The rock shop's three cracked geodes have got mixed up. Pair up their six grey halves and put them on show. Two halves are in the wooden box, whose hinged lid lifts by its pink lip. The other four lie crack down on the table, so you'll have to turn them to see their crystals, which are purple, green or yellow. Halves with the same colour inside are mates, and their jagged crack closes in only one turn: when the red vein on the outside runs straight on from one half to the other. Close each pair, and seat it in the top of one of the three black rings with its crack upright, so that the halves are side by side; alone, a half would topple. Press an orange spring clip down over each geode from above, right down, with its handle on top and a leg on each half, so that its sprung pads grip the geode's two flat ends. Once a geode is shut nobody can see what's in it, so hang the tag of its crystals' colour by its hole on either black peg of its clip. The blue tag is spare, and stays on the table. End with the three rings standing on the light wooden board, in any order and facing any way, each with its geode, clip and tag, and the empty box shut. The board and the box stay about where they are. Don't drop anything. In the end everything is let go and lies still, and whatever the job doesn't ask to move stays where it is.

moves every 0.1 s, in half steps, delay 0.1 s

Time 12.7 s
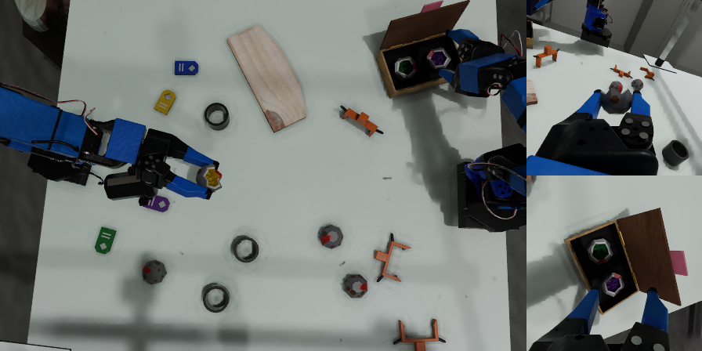C580 R572653319487588546489545411046 L486646274596521480511537592036

R506512477494510505500
R504510482496508502500
R505510484496508502500
R505508486496506502500
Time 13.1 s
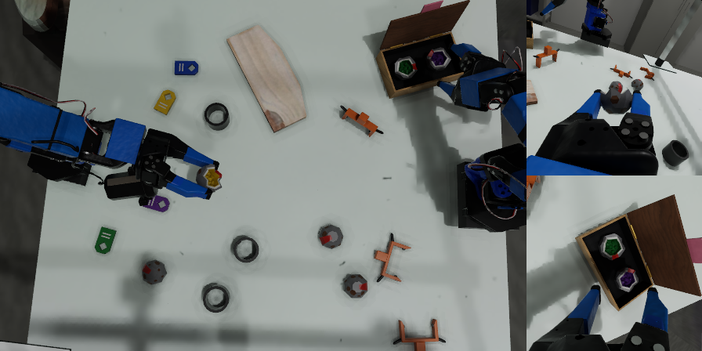C580 R574655316487589545482542411046 L486646274596521480511537592036

R505508486496506502500
R505508486496508502500
R503508486496506502500
R501504492
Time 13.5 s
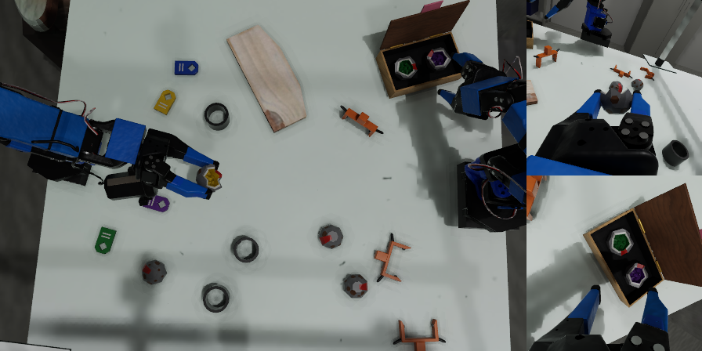C580 R574657313488590543478539411046 L486646274596521480511537592036

R502502496
hold
hold
hold
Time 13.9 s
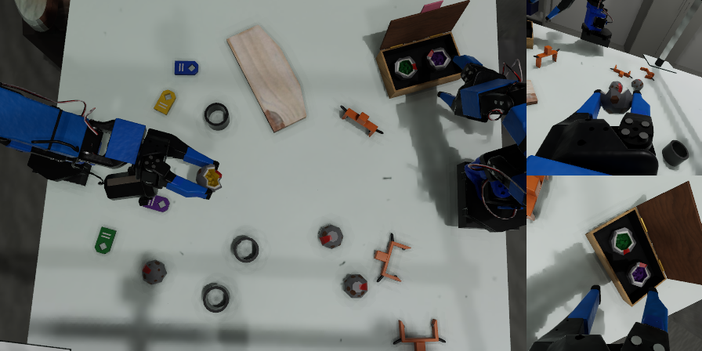C580 R574657312488590543477539411046 L486646274596521480511537592036

R482494506506488499500 L527496510514496505490
R465486513514472499500 L554494517527494510490
R455486512516464499500 L564484518531496507490
R455486510514464499500 L564484518531498507490
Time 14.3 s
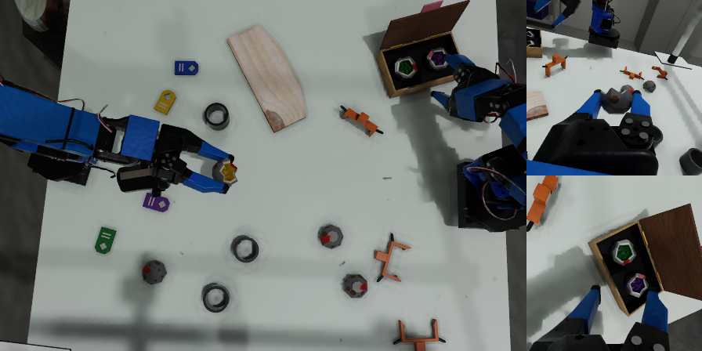C580 R570656313482588545487543411046 L493645276595527486507524597036

R454486506514466499500 L566480520531498507490
R452486502514466501500 L566480520531500509490
R470490503510480501500 L539486513516500505490
R470492501510478499500 L512492503
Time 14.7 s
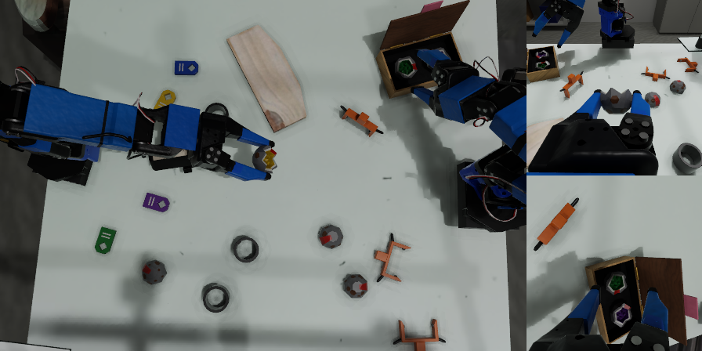C580 R561654313472584547507551414046 L506642280593535494506502600036

R458488498512470499500
R449486495514466501500
R447486493516464503500
R447486487516464503500
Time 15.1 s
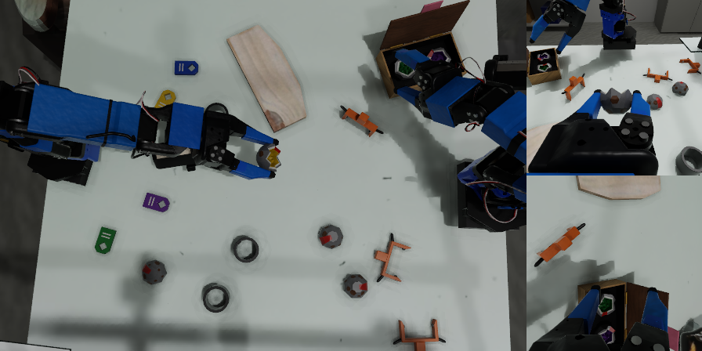C580 R552652312462579547524558422046 L506641280594535494506502600036

R446486485516464503500
R446486483514466503500
R448486481514466503500
R447486475516466505500
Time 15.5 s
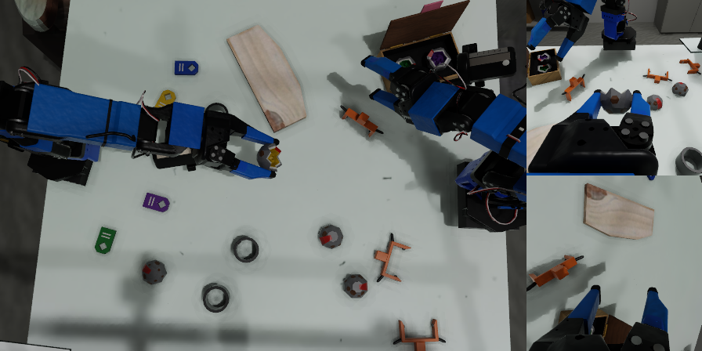C580 R542649309449573544541566437046 L506641280594535494506502600036

R447488471514466505500
R449486468514466505500
R451486466516466505500
R450486462517466507500
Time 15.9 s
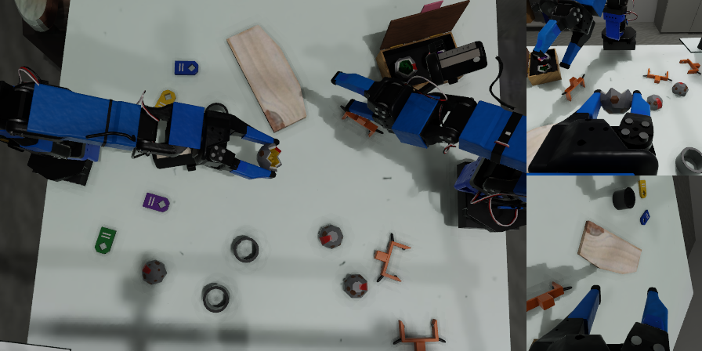C580 R531646302436567538551574456046 L506641280594535494506502600036

R452488458515466507500
R454486456515466507500
R453486452517466509500
R457486452515468509500
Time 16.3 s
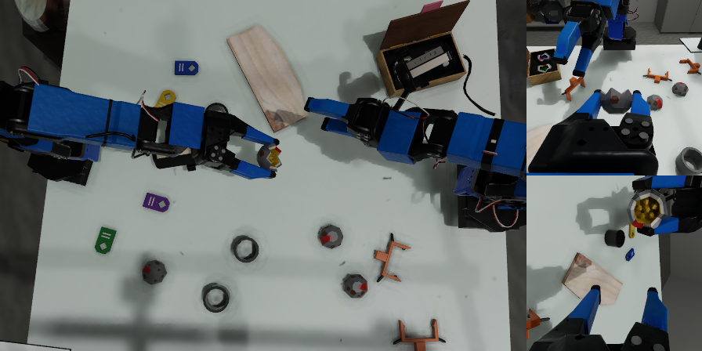C580 R521643293424560527555580478046 L506641280594535494506502600036

R466490455513472507500
R473490466509480507500
R480494474507484505500
R484494475507486505500
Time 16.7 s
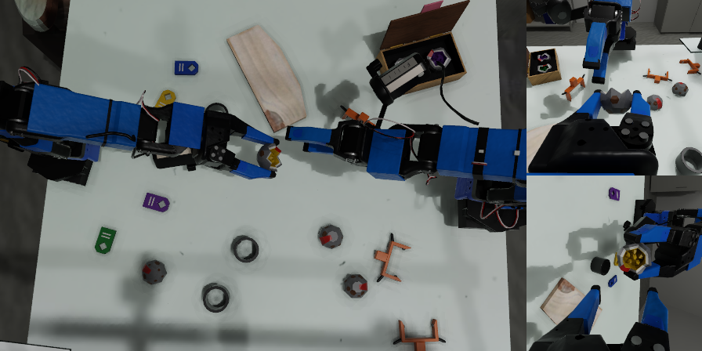C580 R515641285418554517554584493046 L507641280594535494506502600036

R486494479506488503500
R486494483506490503500
R489494487504492504500
R491496487504492504500
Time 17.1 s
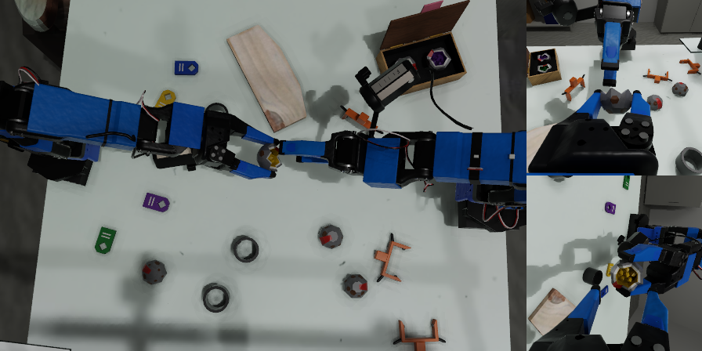C580 R513640281415552513552585500046 L507641280594535494506502600036

R489496487504492504500
R489496487504492504500
R493496491504494504500
R495498494
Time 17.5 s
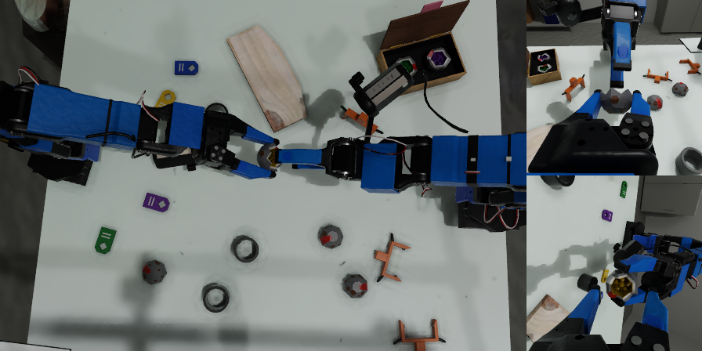C580 R512640278414550510551586504046 L507641280594535494506502600036

R496498496
R496500498
hold
hold
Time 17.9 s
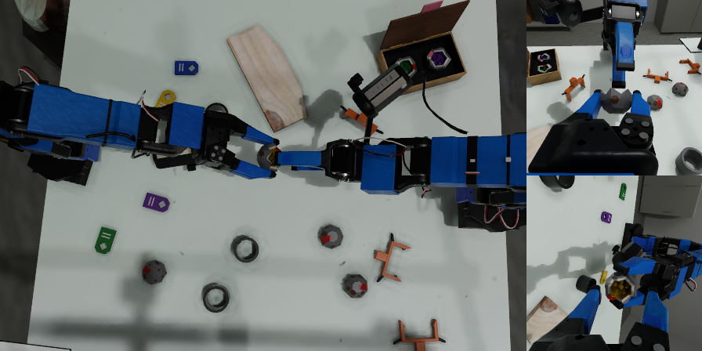C580 R511640278414550509550586505046 L507641280594535494506502600036

R496498500
R498498500
hold
hold
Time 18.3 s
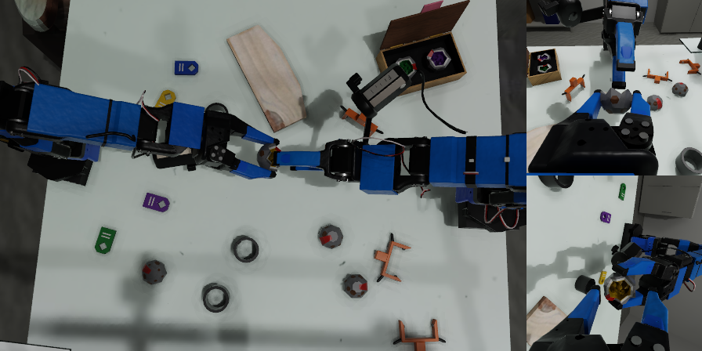C580 R511639278413549509550587505046 L507641280594535494506502600036

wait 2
R492504505
R485506509500502500500
R489506509
R491506509
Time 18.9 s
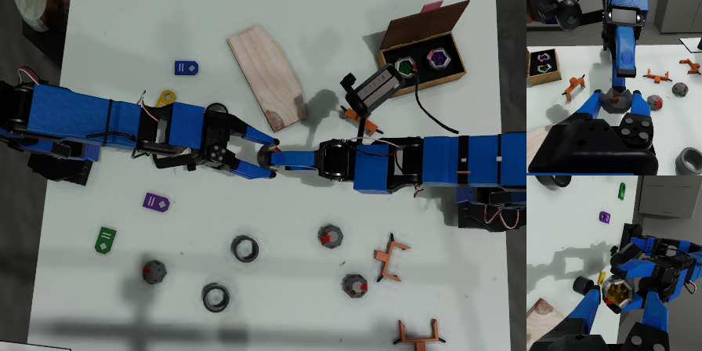C580 R509640278413549509550586506046 L507641280594535494506502600036

R488506505
R486506505
R488506505
R488508505
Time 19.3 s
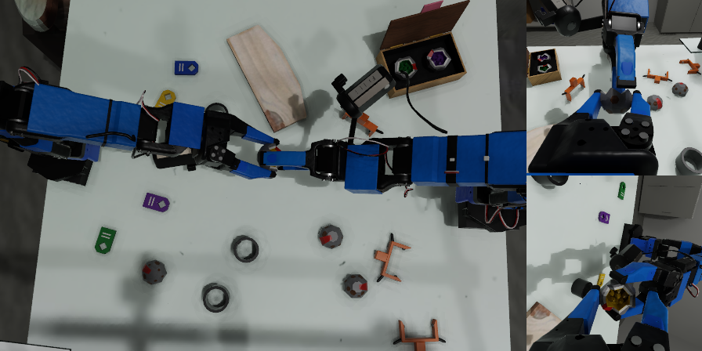C580 R507641278413549509550587506046 L507641280594535494506502600036

R490506505
R496502504
R500500504
R500500504
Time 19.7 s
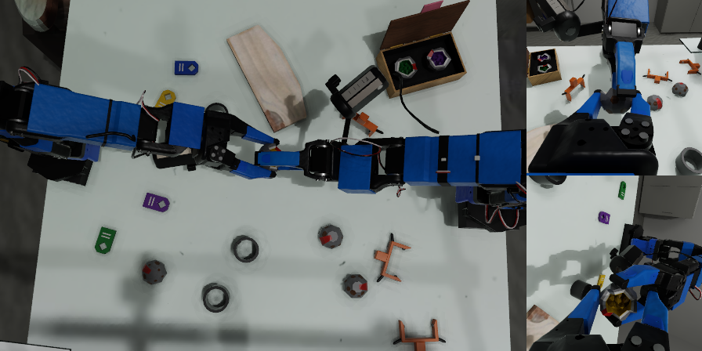C580 R505642279413549509550587506046 L507641280594535494506502600036

R500500504
R500500504
R500500504
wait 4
R500500500500500498460
R500500500500500496460
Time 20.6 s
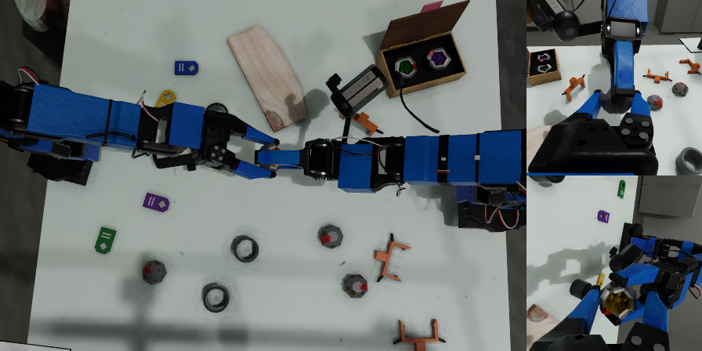C580 R505642279413549510549587506040 L507641280594535494506502600036

R500500500500500498466
R500502500500500498466
R500502500500500498466
hold
L500500500500500500515
L498500500500500500515
